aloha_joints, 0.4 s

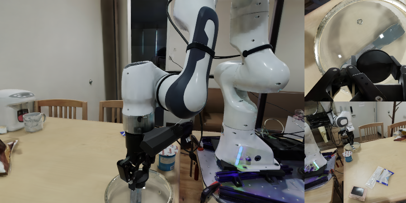R joints 32 9 1 -153 0 162 64, 345 227 80, -1 0 -100, 50 86 0, 55. Camera 252 618 420, 14 -96 -23, -99 -15 2
[0.558, 0.152, 0.017, -2.677, 0.003, 2.828, 1.116, 0.63]

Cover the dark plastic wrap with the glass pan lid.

[0.556, 0.225, 0.015, -2.640, -0.002, 2.867, 1.107, 0.17]
